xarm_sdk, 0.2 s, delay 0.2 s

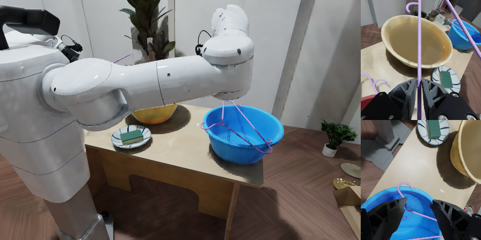R 468 -321 331, 10 28 -96, 81 53 24, 44. L 495 313 309, 36 -64 -68, -67 -69 29, 5. Camera -286 -516 637, 79 33 -51, 38 -92 0
right.set_servo_cartesian([468.3, -320.9, 331.3, 166.0, -10.0, 125.5])
right.set_gripper_position(474)
left.set_servo_cartesian([494.8, 312.5, 309.3, 156.8, -42.6, -28.1])
left.set_gripper_position(59)

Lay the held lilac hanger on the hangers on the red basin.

right.set_servo_cartesian([484.1, -361.2, 287.9, 175.8, -3.5, 121.1])
right.set_gripper_position(478)
left.set_servo_cartesian([491.8, 365.5, 274.2, 164.7, -36.8, -29.2])
left.set_gripper_position(0)
